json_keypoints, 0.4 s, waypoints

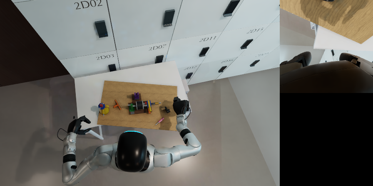R 353 -287 87, 40 -33 -86, 82 54 17, 52, tips -29 53 137, -31 114 129, -55 42 57. L 152 287 135, 21 -80 -56, 97 24 3, 27, tips 26 64 128, 31 101 127, 56 43 50. Camera -14 -21 1181, 36 2 -93, 8 -100 1
{"right": {"points": [304.6, -246.9, 189.2, 322.9, -306.2, 80.3, 382.1, -267.1, 92.8], "thumb": [-29.0, 52.5, 137.2], "index": [-30.8, 113.8, 128.8], "middle": [-55.4, 41.8, 56.7]}, "left": {"points": [126.4, 383.0, 202.6, 175.0, 292.8, 135.7, 129.0, 281.6, 134.2], "thumb": [26.5, 63.6, 128.2], "index": [31.3, 100.5, 126.9], "middle": [56.3, 42.6, 50.0]}}

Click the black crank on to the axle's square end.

{"right": {"points": [330.4, -273.2, 191.6, 316.5, -307.4, 70.1, 392.8, -276.3, 81.1], "thumb": [-29.3, 50.5, 137.2], "index": [-31.2, 115.2, 128.9]}, "left": {"points": [126.2, 382.9, 202.6, 177.5, 293.4, 135.9, 126.6, 280.9, 134.2], "thumb": [26.4, 63.9, 128.1], "index": [31.2, 100.3, 126.8]}}
